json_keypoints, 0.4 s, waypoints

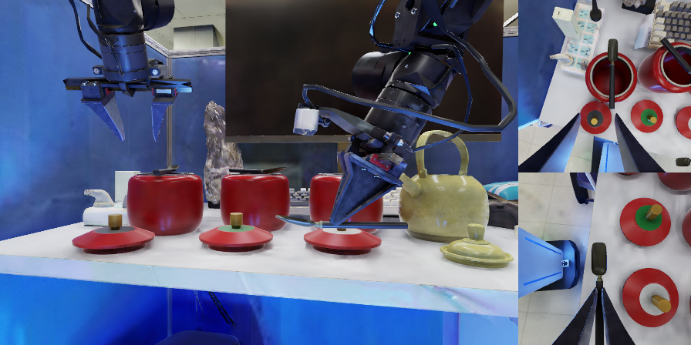R 338 -92 59, 4 50 -86, 100 -7 1, 9. L 467 182 159, 50 3 -87, 7 -100 0, 50. Camera -37 -8 116, 100 1 -3, 1 -100 1
{"right": {"points": [332.9, -152.5, 162.8, 323.5, -91.5, 58.9, 352.8, -93.5, 59.2]}, "left": {"points": [407.8, 177.8, 263.5, 469.9, 147.1, 159.5, 465.0, 216.8, 159.5]}}

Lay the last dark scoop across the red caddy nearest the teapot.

{"right": {"points": [402.8, -169.9, 220.0, 423.9, -112.4, 116.3, 441.2, -122.4, 116.2]}, "left": {"points": [407.8, 177.8, 263.7, 469.9, 147.3, 159.7, 465.0, 216.6, 159.7]}}
